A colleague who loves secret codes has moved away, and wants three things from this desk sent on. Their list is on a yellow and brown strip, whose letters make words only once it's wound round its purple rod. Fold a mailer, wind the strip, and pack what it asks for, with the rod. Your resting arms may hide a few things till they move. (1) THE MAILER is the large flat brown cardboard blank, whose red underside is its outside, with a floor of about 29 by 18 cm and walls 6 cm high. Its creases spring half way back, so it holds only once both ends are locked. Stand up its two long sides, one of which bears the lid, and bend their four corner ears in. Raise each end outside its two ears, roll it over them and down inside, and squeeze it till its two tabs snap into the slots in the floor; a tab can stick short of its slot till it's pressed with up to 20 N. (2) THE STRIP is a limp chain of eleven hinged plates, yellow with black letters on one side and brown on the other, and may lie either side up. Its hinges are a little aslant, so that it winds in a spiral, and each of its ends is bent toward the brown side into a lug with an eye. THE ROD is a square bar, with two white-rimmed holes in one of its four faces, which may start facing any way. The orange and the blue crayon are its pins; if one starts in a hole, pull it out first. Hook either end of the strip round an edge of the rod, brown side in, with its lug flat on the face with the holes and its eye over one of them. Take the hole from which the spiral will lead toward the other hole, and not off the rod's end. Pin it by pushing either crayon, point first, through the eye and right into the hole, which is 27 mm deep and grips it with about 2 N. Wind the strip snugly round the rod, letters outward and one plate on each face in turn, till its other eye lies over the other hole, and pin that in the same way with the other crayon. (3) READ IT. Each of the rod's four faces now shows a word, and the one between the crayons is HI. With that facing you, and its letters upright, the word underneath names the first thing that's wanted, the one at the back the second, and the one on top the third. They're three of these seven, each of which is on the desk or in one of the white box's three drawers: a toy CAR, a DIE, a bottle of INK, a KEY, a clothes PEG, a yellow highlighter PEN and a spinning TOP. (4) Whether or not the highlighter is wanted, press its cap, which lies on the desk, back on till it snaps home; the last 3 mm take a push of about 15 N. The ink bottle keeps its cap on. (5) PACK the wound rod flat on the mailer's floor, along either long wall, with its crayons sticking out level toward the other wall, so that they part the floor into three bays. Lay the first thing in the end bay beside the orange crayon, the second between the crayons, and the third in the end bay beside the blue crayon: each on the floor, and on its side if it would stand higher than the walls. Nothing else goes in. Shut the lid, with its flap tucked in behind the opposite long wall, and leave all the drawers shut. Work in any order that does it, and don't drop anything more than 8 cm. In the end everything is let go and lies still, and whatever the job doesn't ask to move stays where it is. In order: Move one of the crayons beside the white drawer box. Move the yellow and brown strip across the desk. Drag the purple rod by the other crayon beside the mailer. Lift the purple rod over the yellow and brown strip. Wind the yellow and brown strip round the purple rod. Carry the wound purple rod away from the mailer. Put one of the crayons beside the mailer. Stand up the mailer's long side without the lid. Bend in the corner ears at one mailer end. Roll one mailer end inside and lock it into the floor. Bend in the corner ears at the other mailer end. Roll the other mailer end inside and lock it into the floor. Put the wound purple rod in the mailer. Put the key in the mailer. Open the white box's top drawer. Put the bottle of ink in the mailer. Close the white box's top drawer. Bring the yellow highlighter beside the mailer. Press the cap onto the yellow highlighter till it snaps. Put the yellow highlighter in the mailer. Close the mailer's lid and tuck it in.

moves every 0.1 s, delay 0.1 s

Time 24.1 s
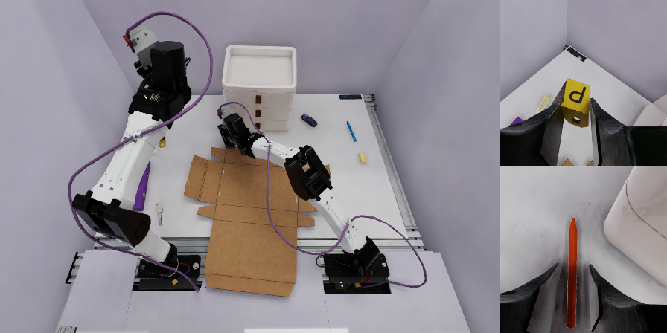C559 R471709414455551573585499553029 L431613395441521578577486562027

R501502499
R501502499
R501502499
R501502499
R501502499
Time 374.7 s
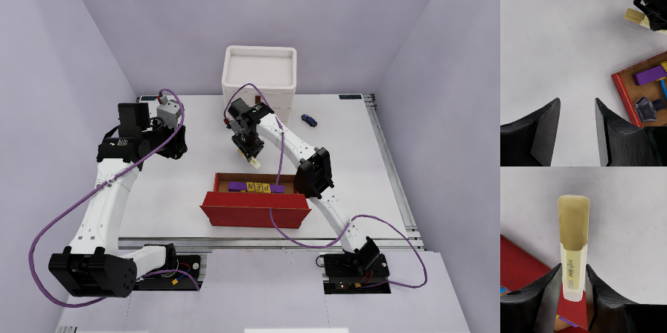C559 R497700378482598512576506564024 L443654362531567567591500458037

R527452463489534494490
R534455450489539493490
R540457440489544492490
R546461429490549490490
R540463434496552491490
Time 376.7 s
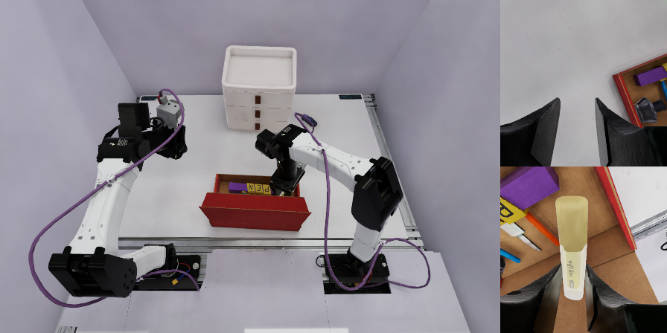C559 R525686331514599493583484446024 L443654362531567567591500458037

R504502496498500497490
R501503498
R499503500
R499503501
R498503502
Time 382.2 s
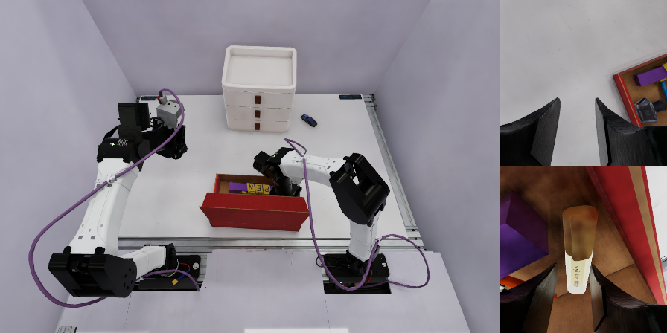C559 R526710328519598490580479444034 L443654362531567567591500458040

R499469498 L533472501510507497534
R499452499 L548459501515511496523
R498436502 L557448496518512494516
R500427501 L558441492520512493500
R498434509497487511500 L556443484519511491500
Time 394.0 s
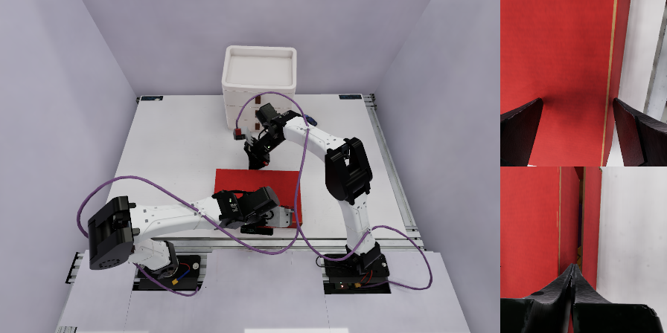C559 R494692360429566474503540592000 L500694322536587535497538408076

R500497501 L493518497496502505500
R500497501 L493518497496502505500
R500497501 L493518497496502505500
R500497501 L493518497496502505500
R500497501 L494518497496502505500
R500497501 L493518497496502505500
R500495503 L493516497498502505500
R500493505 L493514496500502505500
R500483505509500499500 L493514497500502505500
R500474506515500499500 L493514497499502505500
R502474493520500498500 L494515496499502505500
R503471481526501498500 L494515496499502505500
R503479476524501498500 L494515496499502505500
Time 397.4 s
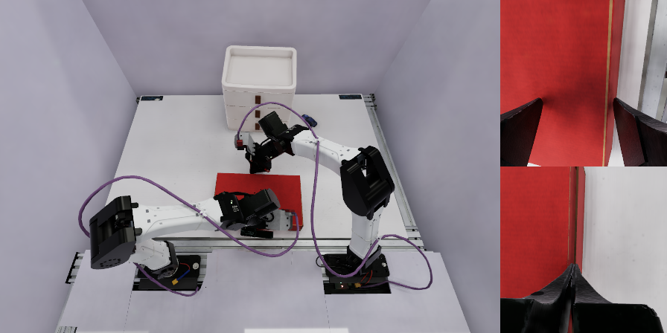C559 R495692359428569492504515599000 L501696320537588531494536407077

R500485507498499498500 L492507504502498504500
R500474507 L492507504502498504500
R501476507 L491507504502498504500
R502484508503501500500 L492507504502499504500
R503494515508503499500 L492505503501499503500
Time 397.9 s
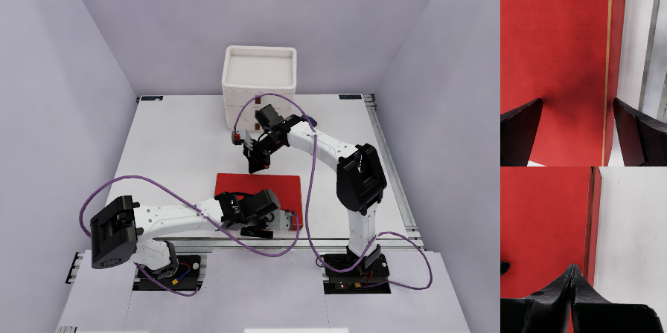C559 R494686356430569482501526596000 L501697320536588532494536407077

R502497520510503499500 L493504502501499503500
R501497524512504500500 L495503501
R500497525513504500500 L496502501
R500497525513504500500 L496502500
R499497523513503499500 L496502500
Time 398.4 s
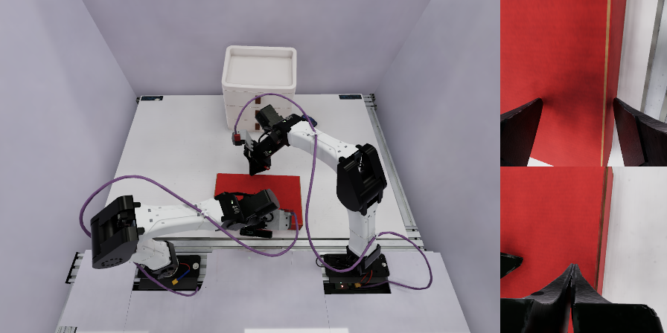C559 R495686355430569480501528596000 L500698321535588533494537407077

R500497520511503499500 L496502500
R501497516509502499500 L496502500
R501496511506502500500 L496502500
R501496507504501500500 L496502500
R501495504 L496502500
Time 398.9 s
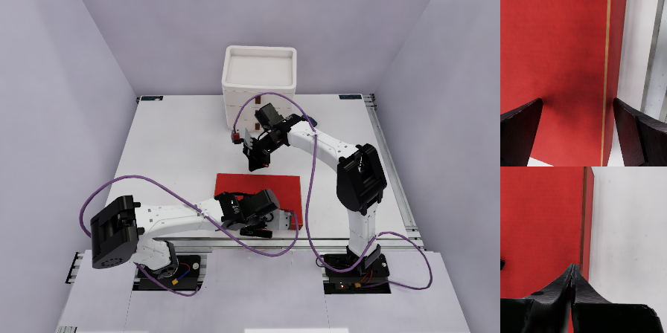C559 R494687359431571487503521598000 L500698321535588533494537407077

R501495501 L496502500
R501495500 L496502500
R501496499 L496502500
R501497499 L496502500
L496502500
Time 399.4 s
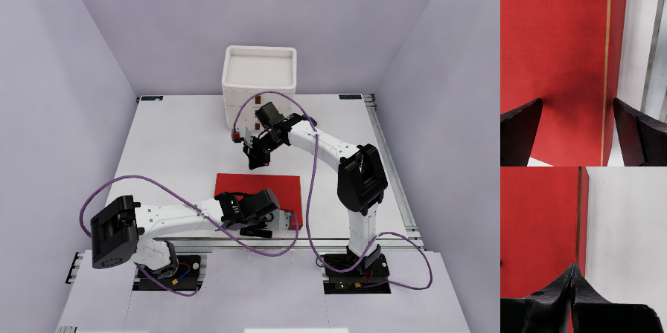C559 R495686360431571489504519598000 L500698321535588533494537407077

L496502500
R500501498 L496502500
R500501498 L496502500
R500501498 L496502500
R500502497 L496502500
R500502497 L496502500
R500502498 L496502500
R500502498 L496502500
R501505487 L496502500
R502509477 L496502500
R501516473 L496502500
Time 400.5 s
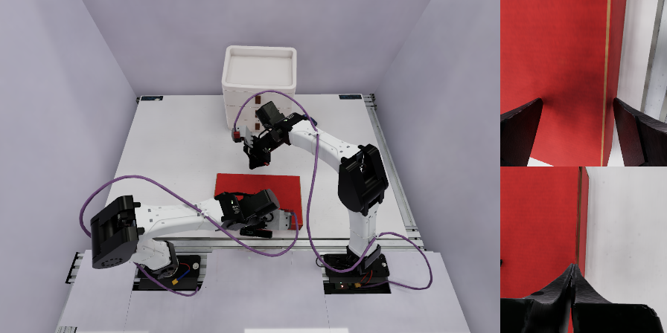C559 R495686360431571489504519598000 L500698321535588533494537407077

R499520475 L496502500
R493521485 L496502500
R493523491 L496502500
R494520497 L496498499
R495518499 L496494498
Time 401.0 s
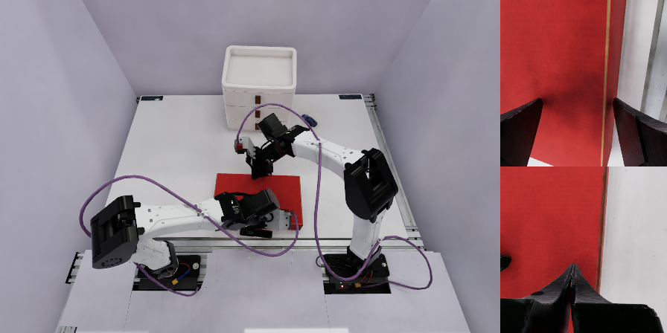C559 R497691353431571488503519598000 L500698321535588533494537407077

R496516498 L496487497
R497514497 L496480495
R498514496 L497480495
R498513495 L503480495
R498513495 L508481495499502496500
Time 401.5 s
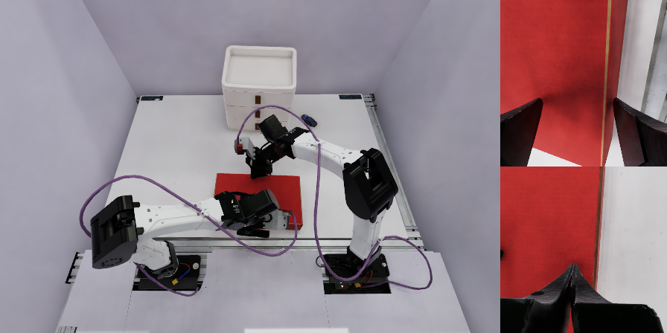C559 R496691354429570490502517598000 L496697321528590534493537408077

R499513495 L511481495499502494500
R499512495 L513481495499502493500
R500510497 L514481495499502493500
R500509498 L514482495499502493500
R501507499 L511486495500502494500
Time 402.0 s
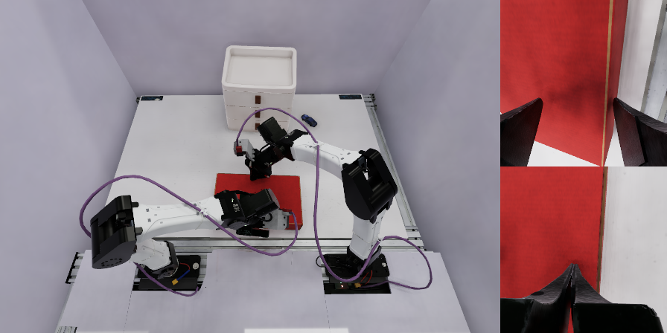C559 R495693353429570489503518598000 L496695321528590534493537408077

R501506499 L508491496500501495500
R502506499 L504497497
R502506499 L502501498
R502506499 L502503499
R502506499 L502503499
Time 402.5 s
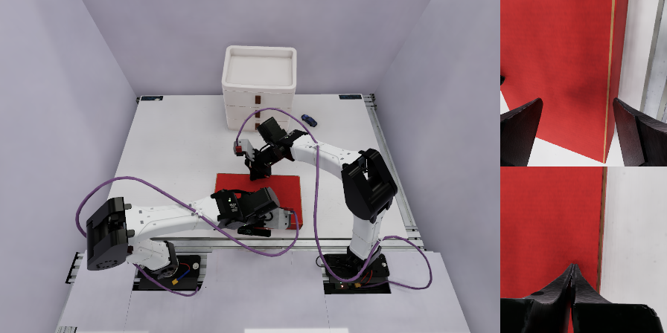C559 R495693353429570490503518598000 L498692321532588535494538408077

R502506499 L501503500
R502506499 L501503500
R502506499 L501503500
R502506499 L500503500
R502506499 L499503500
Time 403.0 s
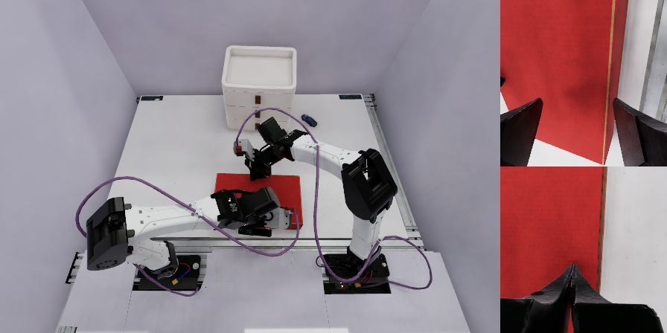C559 R495693353429570490503518598000 L499692321533588534495538408077

R502506499 L498503500
R502505499 L498503500
R502506499 L498503499
R502506499 L498503499
R502506499 L498503499
R502506499 L498503500
R502506499 L498503500
R502483504 L498489497
R502461509 L498474493
R523453512501507498540 L481465506497491496500
R543446513505514500540 L466457522494481490500
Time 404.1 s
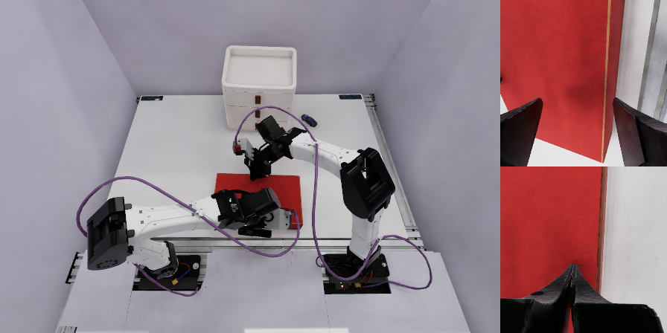C559 R495690354432572489505520598006 L499690319532589533493537407077

R563448510507520501540 L449457535493472485500
R574444512509526501539 L442457541492467483500
R571441514511528503535 L445460536493469482500
R568445513510529503522 L448463533493470481500
R569452512509530502500 L449462532495471480500
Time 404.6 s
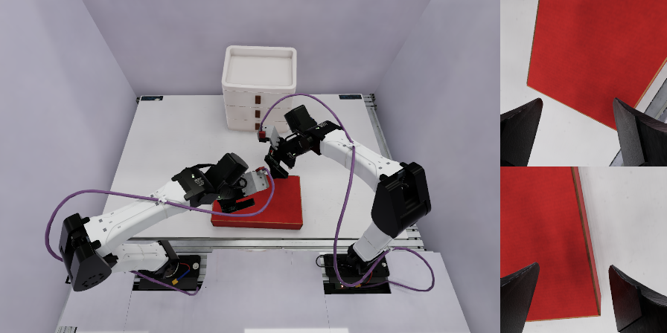C559 R520677357434574513532512594075 L478677336533585541538527412077

R570455512508531502500 L451460532497471479500
R571456510509532502500 L453458533499472479500
R571455508509533502500 L454458533501473479500
R570455507509534502500 L454459534503475480500
R570455507509535502500 L454459534505476480500
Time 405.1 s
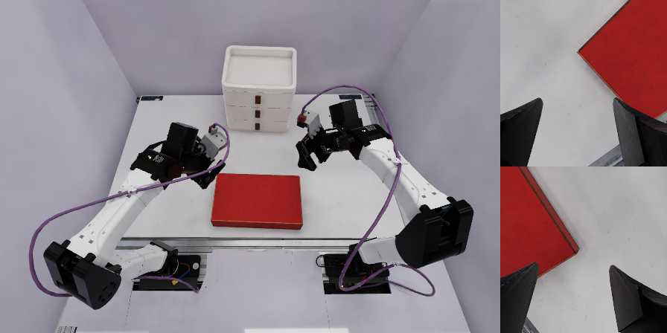C559 R544667362444573540563506577075 L459667349532579553573515433077

R564460506509533501500 L461462531506480482500
R557464504508530501500 L467465530506483484500
R542469502507522501500 L480471524506489488500
R531472501507517502500 L487474520506493490500
R518474501507510502500 L495479513506497493500
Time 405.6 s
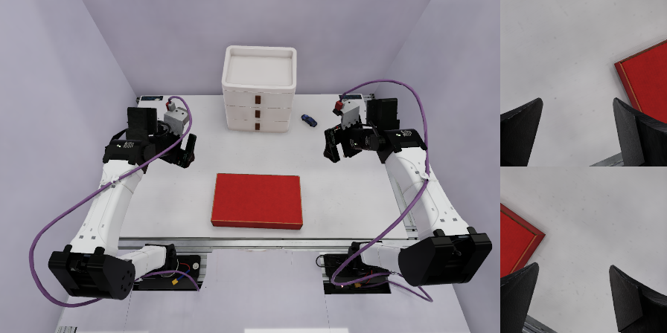C559 R566660364465571561587501549075 L443659360529572563591501458077

R510474500508506502500 L499481509506499495500
R506474500508504502500 L501483507506500497500
R505475500508503501500 L501484506506500498500
R505475500508503501500 L500484506506500498500
R505475500508502501500 L500484506505500499500
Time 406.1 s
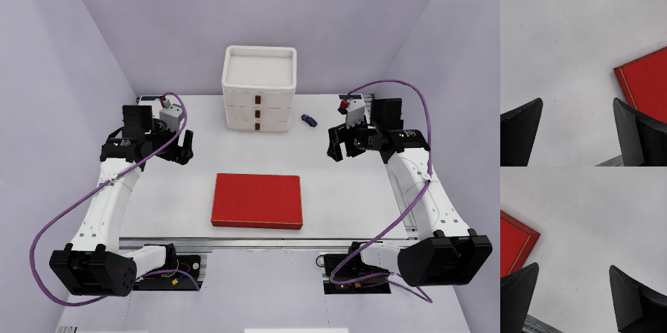C559 R568659364467571562589502545075 L443658361530570564591499459077

R504476500508502501500 L500485505505500499500
R503481501506501501500 L499488504504500499500
R500488502503500501500 L499495502
R499496503
R499501502
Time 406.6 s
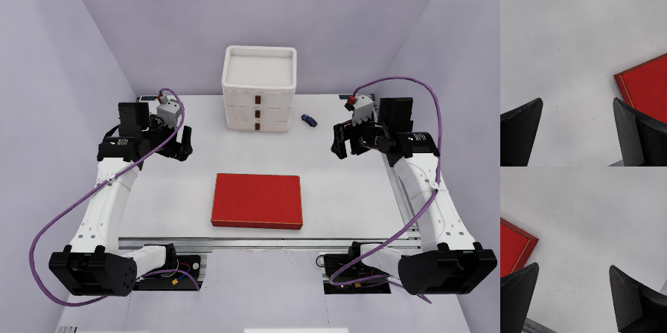C559 R569652364468566568590499543075 L443654363531567567591500459077

R499504501
R499505501
R498504501
R498503500
hold
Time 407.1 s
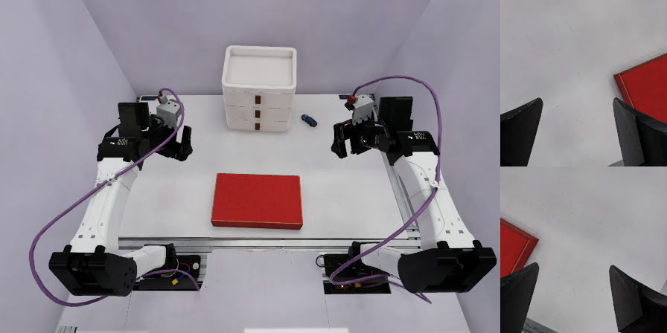C559 R569653364468567567590499543075 L443654363531567567591500459077

hold
hold
hold
hold
hold
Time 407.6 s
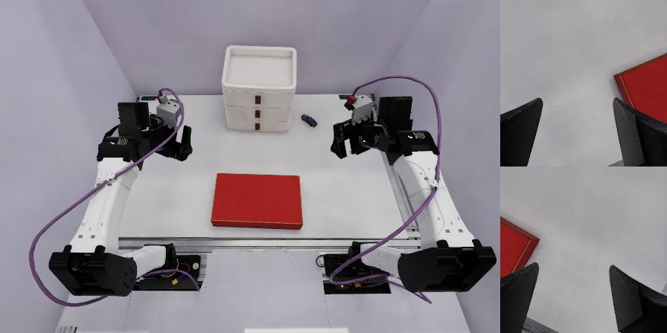C559 R569653364468567567590500544075 L443654363531567567591500459077

hold
hold
hold
hold
hold
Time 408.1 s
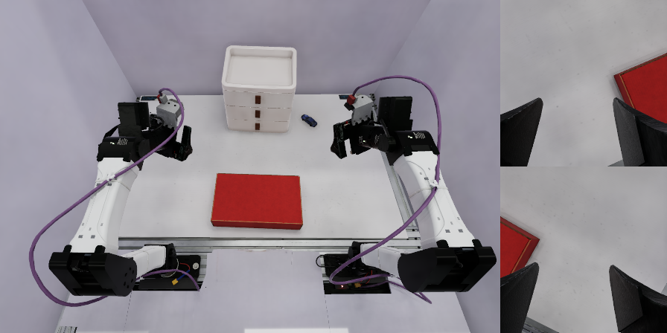C559 R569653364468567567590500544075 L443654363531567567591500459077

hold
hold
hold
hold
hold
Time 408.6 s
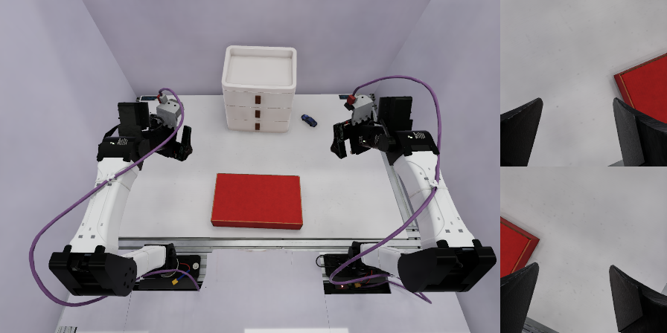C559 R569653364468567567590500544075 L443654363531567567591500459077

done
